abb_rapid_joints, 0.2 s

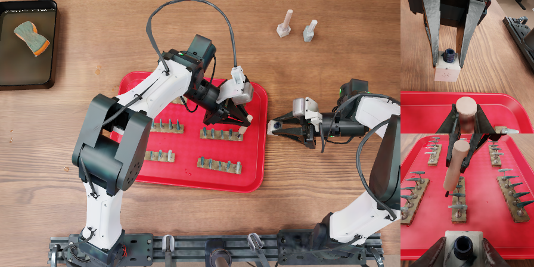R joints -13 105 50 -47 -67 -100, 277 -163 84, 14 91 -39, 98 -17 -4, 28. L joints -29 122 87 -50 63 62, 285 -76 115, -39 -80 -45, -90 25 34, 13. Camera 20 34 891, 29 -1 -96, -3 -100 0
T_ROB_R: MoveAbsJ [-12.8,105.2,50.2,-46.6,-66.6,-100.2], vmax, fine, tool0;
T_ROB_R: g_MoveTo 27.5;
T_ROB_L: MoveAbsJ [-28.6,122.2,86.7,-49.6,62.7,62.0], vmax, fine, tool0;
T_ROB_L: g_MoveTo 12.7;

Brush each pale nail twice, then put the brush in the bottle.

T_ROB_R: g_MoveTo 0.0;
T_ROB_L: MoveAbsJ [-28.9,122.7,86.1,-48.6,64.3,64.0], vmax, fine, tool0;
T_ROB_L: g_MoveTo 0.0;
